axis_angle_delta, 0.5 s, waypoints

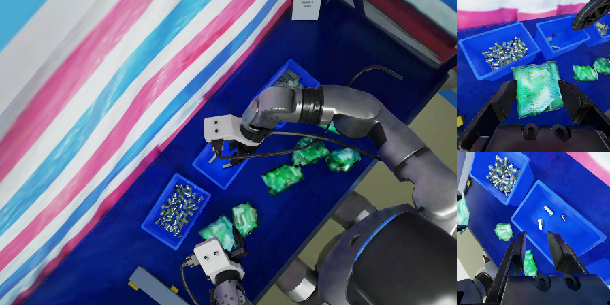R 307 10 86, 0 51 -86, 69 -62 -37, 32. L 205 155 94, 59 -38 -71, -36 -91 19, 63. Camera 236 95 890, 10 -10 -99, -72 -70 0

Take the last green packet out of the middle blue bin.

right position: 0.0 1.3 -0.6; rotation: -0.51 0.15 0.85 4.3; gripper: 3.1
left position: -2.3 3.9 -3.7; rotation: 0.94 -0.14 -0.32 8.5; gripper: 2.3
